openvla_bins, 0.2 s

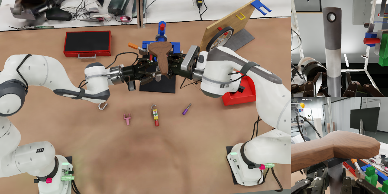R 65 -163 997, -85 -32 41, 48 -80 36, 28. L 59 -140 1043, 97 -19 -16, -11 -91 41, 50. Camera 1267, -1 -41 -91

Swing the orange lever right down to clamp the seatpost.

128 128 128 128 128 128 1 108 131 131 129 128 128 144
